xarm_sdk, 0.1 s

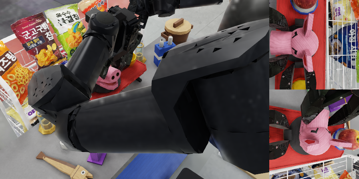R 500 -104 104, 2 58 -82, 100 -3 1, 28. L 470 -33 142, 30 0 -95, -3 -100 -2, 57. Camera -13 426 726, 44 -55 -71, -78 -62 0
right.set_servo_cartesian([499.6, -104.2, 103.7, 179.6, -35.3, 88.4])
right.set_gripper_position(254)
left.set_servo_cartesian([470.1, -33.2, 141.5, -179.1, -17.3, -2.1])
left.set_gripper_position(519)

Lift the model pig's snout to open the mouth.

right.set_servo_cartesian([499.6, -104.3, 103.6, 179.6, -35.2, 88.5])
right.set_gripper_position(0)
left.set_servo_cartesian([474.7, -34.9, 150.1, -179.4, -18.2, -1.9])
left.set_gripper_position(149)
